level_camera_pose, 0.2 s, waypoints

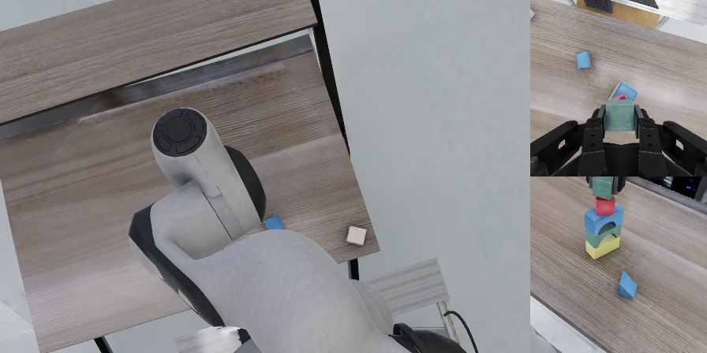R -86 1215 208, 6 99 -9, -85 0 -52, 29. Camera 1364, 0 98 20, 100 0 0
R479804302506599491415500448029

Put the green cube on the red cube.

R479803302506599491415500447000
